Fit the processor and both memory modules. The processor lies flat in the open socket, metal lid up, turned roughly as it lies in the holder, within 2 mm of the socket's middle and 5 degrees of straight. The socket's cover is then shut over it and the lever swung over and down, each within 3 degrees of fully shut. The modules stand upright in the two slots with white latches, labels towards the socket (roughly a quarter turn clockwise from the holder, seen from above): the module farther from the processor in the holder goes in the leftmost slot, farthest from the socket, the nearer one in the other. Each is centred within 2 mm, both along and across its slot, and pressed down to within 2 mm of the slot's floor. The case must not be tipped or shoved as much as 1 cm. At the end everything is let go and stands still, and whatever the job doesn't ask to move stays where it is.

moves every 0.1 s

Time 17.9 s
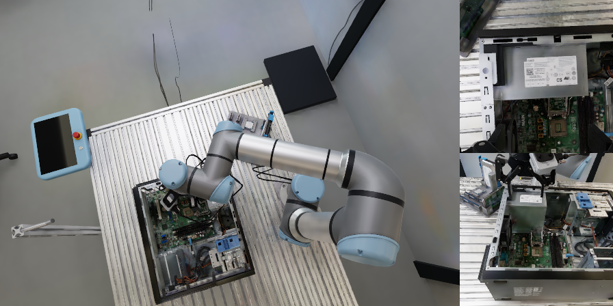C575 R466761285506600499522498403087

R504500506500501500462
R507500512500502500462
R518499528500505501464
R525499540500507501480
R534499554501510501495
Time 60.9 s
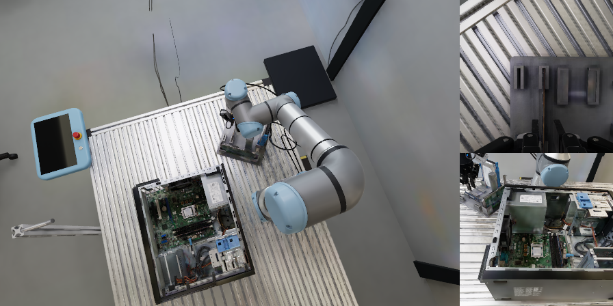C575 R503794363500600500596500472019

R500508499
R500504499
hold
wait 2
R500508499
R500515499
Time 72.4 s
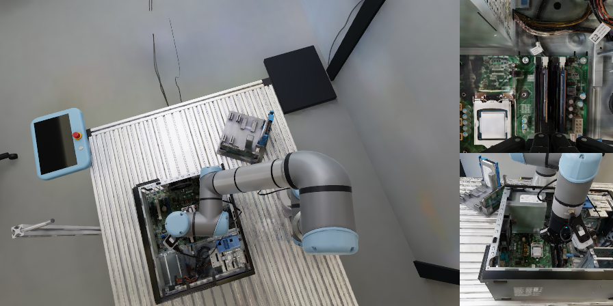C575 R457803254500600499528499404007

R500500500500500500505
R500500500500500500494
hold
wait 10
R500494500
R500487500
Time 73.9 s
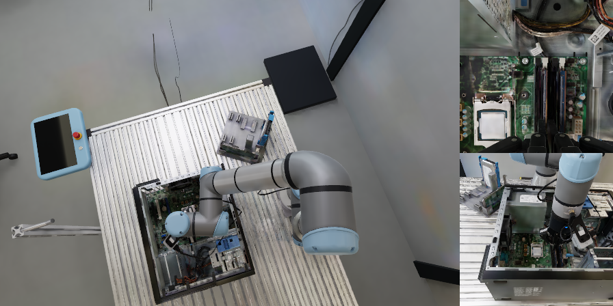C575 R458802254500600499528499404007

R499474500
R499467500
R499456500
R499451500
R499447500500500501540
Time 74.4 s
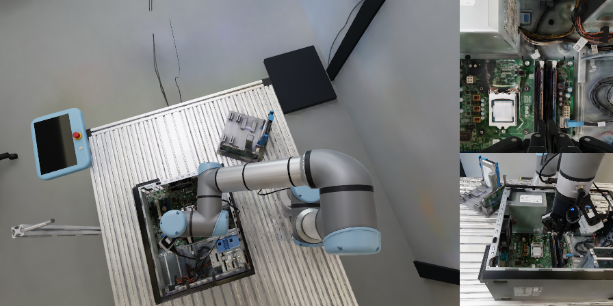C575 R458788254500600499528499404007

R499449500500500500540
R499457500500500500540
R498464500500500500539
R499476500500500501526
R499483500500500501514
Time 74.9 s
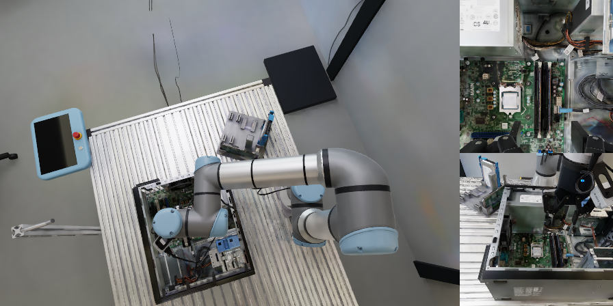C575 R457769254500600499528499404058

R500493500
R499496500
R499499500
hold
hold
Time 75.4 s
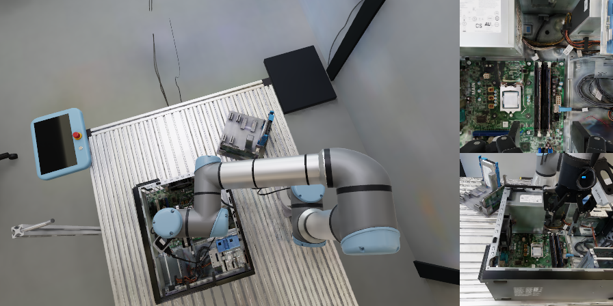C575 R457768254500600499528499404059

hold
hold
hold
hold
hold
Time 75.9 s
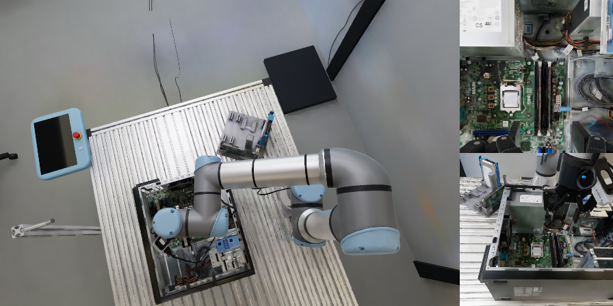C575 R457768254500600499528500404059

hold
hold
hold
hold
hold
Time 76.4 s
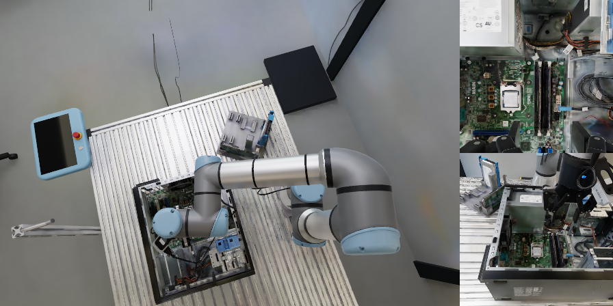C575 R457768254500600499528500404059

done
